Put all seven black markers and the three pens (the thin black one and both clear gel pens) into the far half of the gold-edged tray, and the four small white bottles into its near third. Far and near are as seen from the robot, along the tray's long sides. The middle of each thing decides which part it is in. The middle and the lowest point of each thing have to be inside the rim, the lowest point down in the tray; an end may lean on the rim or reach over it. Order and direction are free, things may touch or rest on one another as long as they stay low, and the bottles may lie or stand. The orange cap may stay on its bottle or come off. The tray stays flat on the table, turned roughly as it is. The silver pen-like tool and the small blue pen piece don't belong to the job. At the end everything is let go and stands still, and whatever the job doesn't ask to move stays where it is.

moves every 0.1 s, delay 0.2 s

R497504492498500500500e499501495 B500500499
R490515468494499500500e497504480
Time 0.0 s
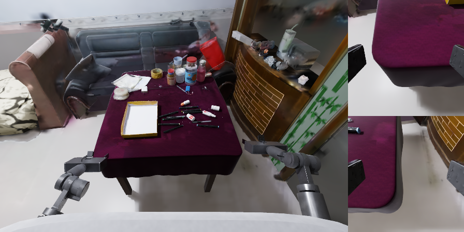C545 R610693395500566575600502498093e613656256 L391705379497566575600502502094e390658240 E500545

R481525439489498500500e494507463 L499502499
R475530416484499500500e491507451
R474528402482500500500e489504444
R476522398483500500500e489501441
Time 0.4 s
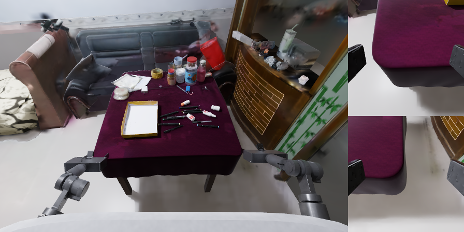C545 R602701373499576565600502500093e610657244 L391705379497566575600502502094e390658240 E500545

R481515404484500500500e490498445
R487509422487501500500e492496457
R493504452492501500500e496497473
R499504480496500500500e500499490
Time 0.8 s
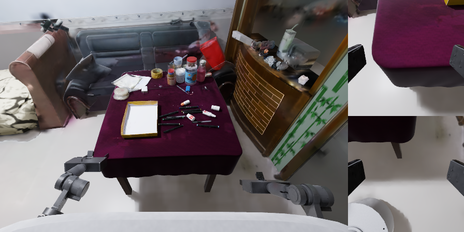C545 R594706334499589546600502499093e606657225 L391705379497566575600502502094e390658240 E500545

R501503495
R501502498
R501502498
R501503498
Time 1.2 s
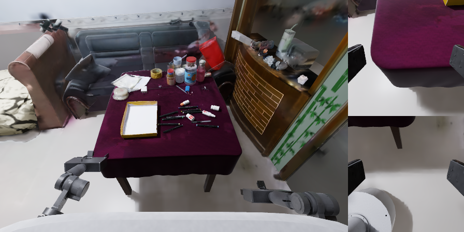C545 R593707329499590543600502499093e605657221 L391705379497566575600502502094e389658241 E500545

R501503499
hold
L497500501e499500502
L488500501497500501500e494499506
L476499500494500502500e488498512
L466496501492500503500e483496517
L461492500490501503500e478494522
L459487499489503502500e474491525
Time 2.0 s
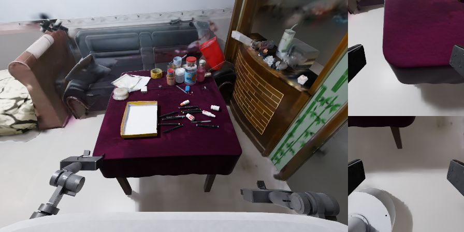C545 R593707329499590543600502499093e605657221 L382705378495571570600506502094e384656245 E500545

L460480497489506501500e470488528
L465472495489509501500e468486529
L469465492489511500500e468483530
L476458490490514498500e468480531
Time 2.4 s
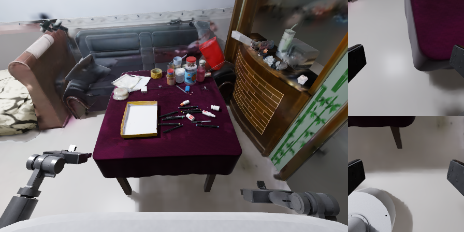C545 R593707329499590543600502499093e605657221 L365697376499583556599508491094e373652256 E500545

L483451487492517498500e468477529
L488446484494520498500e468476527
L491445481495521498500e471475525
L494445479497521498500e473475522
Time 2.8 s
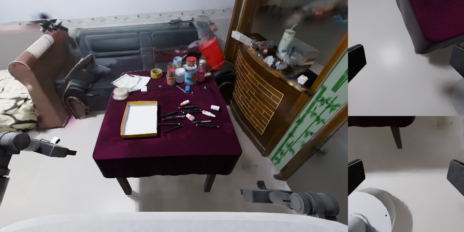C545 R593707329499590543600502499093e605657221 L357678370514589543593503464094e359643268 E500545

L494449478498521499500e476476518
L496455479499519500500e480479515
L496462481501516500500e484483510
L497473485501512500500e489488506
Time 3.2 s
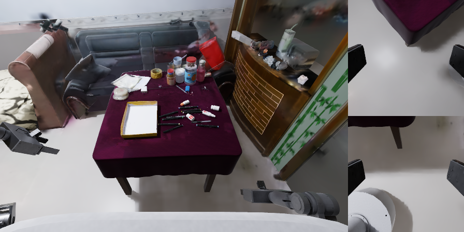C545 R593707329499590543600502499093e605657221 L355656360527590533578500437094e349633276 E500545

L498485491500506500500e494493504
L499494497e498497502
hold
hold
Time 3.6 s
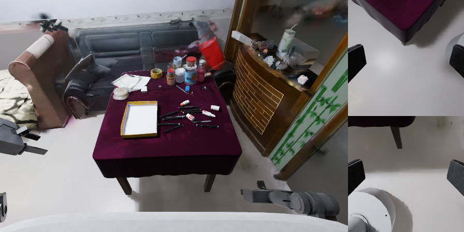C545 R593707329499590543600502499093e605657221 L354648356531590530570500429094e346629278 E500545

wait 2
B504497494
B508494489
B512491485
B515489483
B515489482
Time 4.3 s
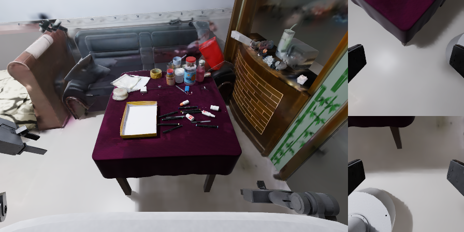C545 R592711324500590543600502498093e603661216 L353653354531590530570500428094e344633276 E500545

B516489481
B515489481
B515488481
B516488481
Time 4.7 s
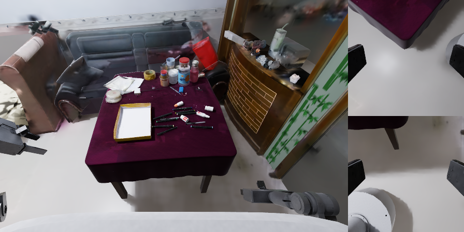C546 R590711325500590543600502496093e600661216 L352652358532590530568500427094e342633280 E500545

B516488481
B516488481
B516489481
B515489481
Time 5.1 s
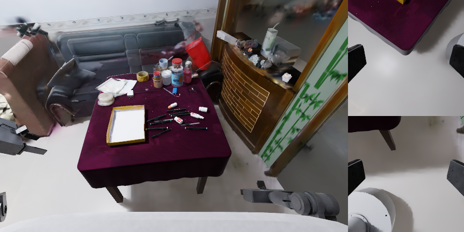C545 R596706326500590543600502496093e606656218 L358647359532590530569500427094e348628281 E500545

B515489481
B515489481
B515488481
B516488481
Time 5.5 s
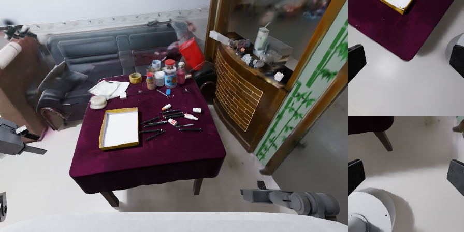C545 R594708327500590543600502497093e605658218 L356649357531590530569500428094e346630279 E500545

B516488481
B516488482
B516489481
B515489481
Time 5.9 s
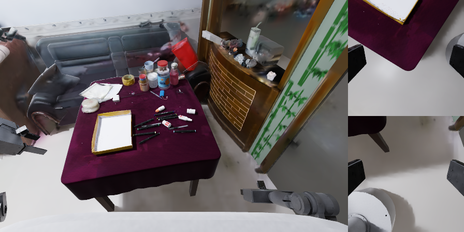C544 R594706330500590543600502497093e604656222 L355647360531590530569500428094e345628283 E500545

B515489481
B515489481
B516488481
B516488481
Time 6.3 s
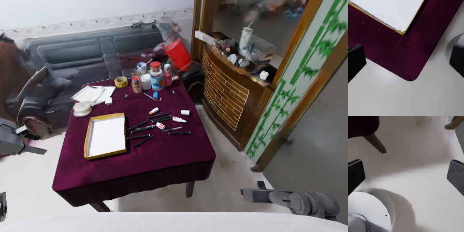C545 R591707331500590543600502497093e602657223 L353648362531590530569500428094e343629285 E500545

B516488481
B516489481
B516489481
B516489481
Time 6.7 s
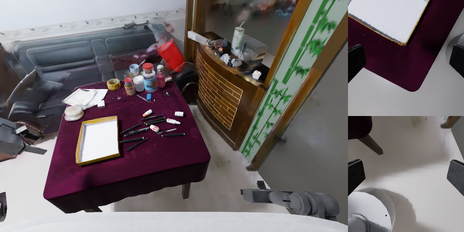C545 R595708328500590543600502496093e604658219 L356649360531590530569500427094e346630282 E500545

B515489481
B515488482
B515488482
B516488481
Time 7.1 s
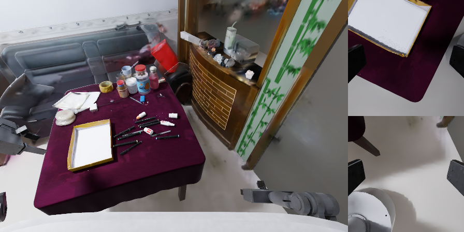C545 R598708329500590543600502498093e610657221 L359649358531590530570500428094e350630281 E500545

B516489481
B516489481
B516489481
B516489481
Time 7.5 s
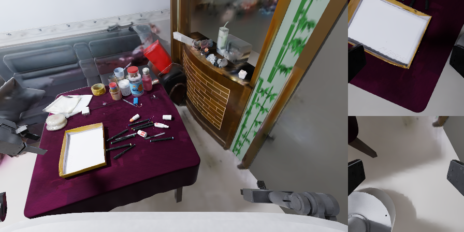C545 R597706328500590543600502497093e607656220 L358647359531590530569500428094e348628281 E500545

B516489481
B516489481
B516489481
B515488481
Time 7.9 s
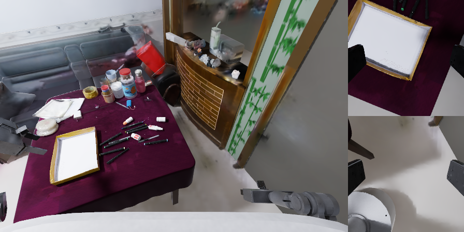C545 R595707327500590543600502496093e604657218 L357648360532590530568500427094e346629283 E500545

B515488481
B515488481
B516489481
B516489481
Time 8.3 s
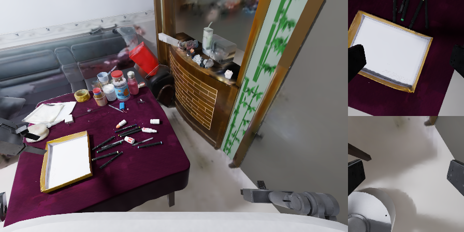C545 R599710322500590543600502497093e609660213 L360651353531590530569500428094e350632275 E500545

B516489481
B516489481
B516489481
B516489481
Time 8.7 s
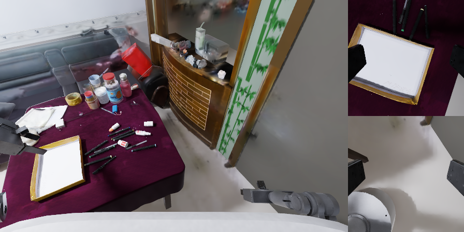C545 R596711330499590543600502498093e607661221 L357652358531590530570500428094e348633281 E500545

B516489482
B516489481
B516489481
B516489481
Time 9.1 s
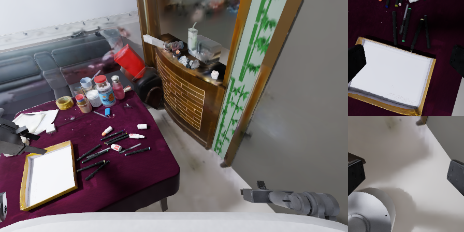C545 R596709329500590543600502497093e607659221 L358651359531590530569500428094e348631281 E500545

B516489481
B515489481
B515489481
B515489481
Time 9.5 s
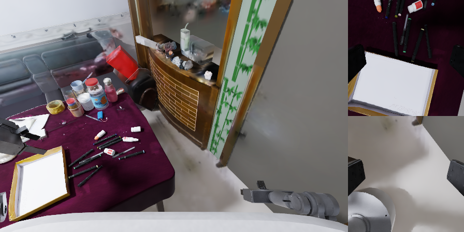C546 R591709323500590543600502496093e600659215 L353650357532590530568500427094e342631279 E500545

B516489481
B516489481
B516489481
B516489481
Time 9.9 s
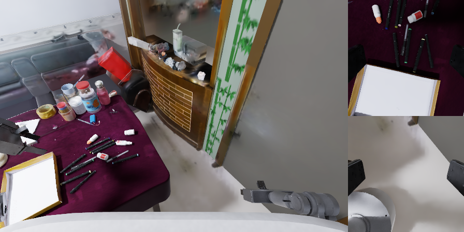C544 R592705329500590543600502496093e602655220 L354646361531590530569500427094e344627283 E500545

B516489482
B516489482
B516489481
B516489481
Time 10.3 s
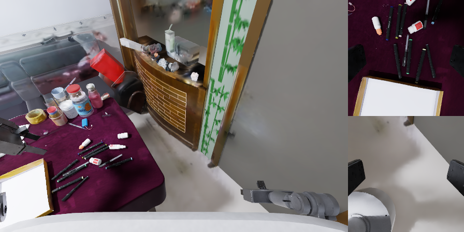C545 R596708328500590543600502497093e607658219 L358649358531590530569500428094e348630281 E500545

B516489481
B516489481
B516489481
B516489481
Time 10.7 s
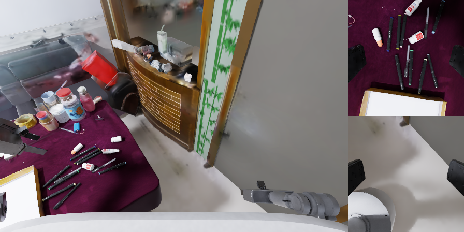C544 R595706329500590543600502496093e605656221 L357647362532590530569500427094e346628284 E500545

B516489481
B516489481
B516489481
B512492486
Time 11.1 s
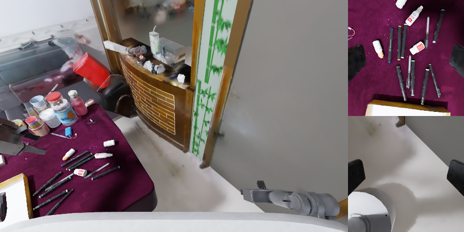C545 R594707329500590543600502496093e604657221 L356648362532590530569500427094e345629284 E500545

B508494491
hold
hold
hold
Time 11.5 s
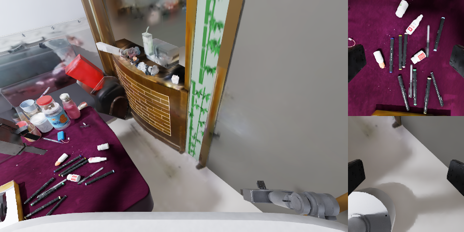C545 R597708326499590543600502498093e609658217 L359649353531590530570500429094e349630275 E500545

hold
hold
E672520
E672520
E625507
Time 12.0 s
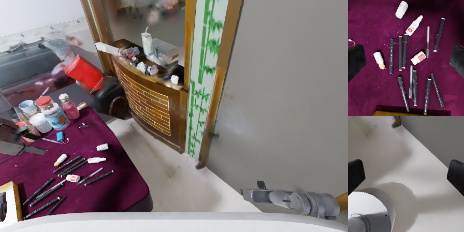C545 R597708326499590543600502499093e609658217 L358649353531590531570500429094e349630275 E509546

E556500
E512500
hold
hold
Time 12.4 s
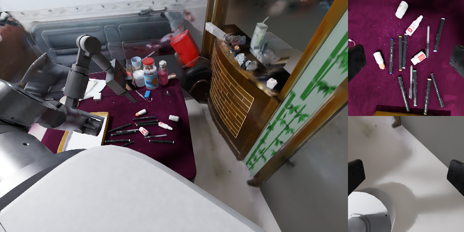C549 R629708255524590536582502443093e579658158 L447649411543590508518500402094e397631352 E534549

L501507503e502501500
L505524511498498503500e510504500
L510545519495496506500e521507500
L512564521495495510500e529509499
L511577517495497514500e534510497
